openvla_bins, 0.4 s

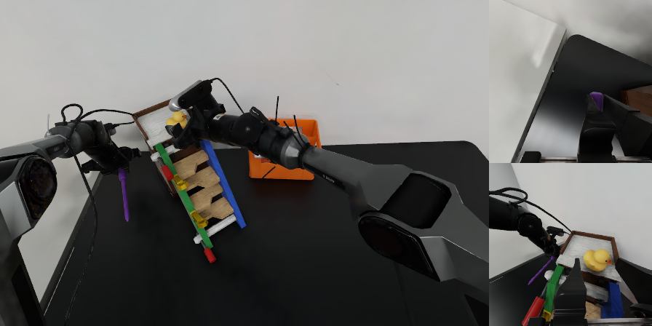R -146 -94 590, -74 -19 64, 60 -62 51, 59. L -353 18 744, -8 37 93, 93 -30 20, 18. Camera 628, -4 -65 -76

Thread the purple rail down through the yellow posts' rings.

151 126 117 119 128 121 154 132 109 96 148 133 126 13
